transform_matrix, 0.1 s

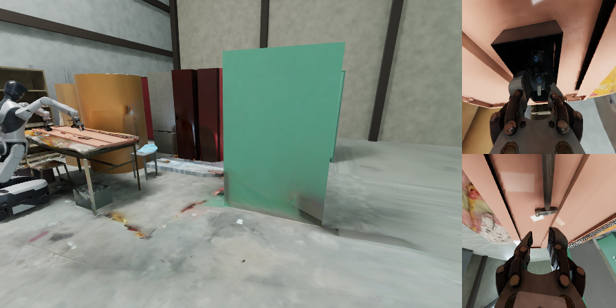R 446 -599 136, 10 -30 -95, 99 3 10, 31. L 563 448 78, 7 20 -98, -92 38 1, 23. Camera -1482 -3700 657, 88 39 -28, 40 -92 0
right matrix: 0.006 0.995 0.102 0.446 0.953 0.026 -0.302 -0.599 -0.303 0.099 -0.948 0.136; gripper: 0.031
left matrix: -0.378 -0.923 0.070 0.563 -0.902 0.384 0.197 0.448 -0.209 0.012 -0.978 0.078; gripper: 0.023

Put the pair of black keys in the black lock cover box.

right matrix: 0.006 0.995 0.103 0.446 0.953 0.025 -0.301 -0.599 -0.302 0.100 -0.948 0.136; gripper: 0.032
left matrix: -0.378 -0.923 0.072 0.564 -0.901 0.384 0.200 0.448 -0.212 0.010 -0.977 0.074; gripper: 0.000
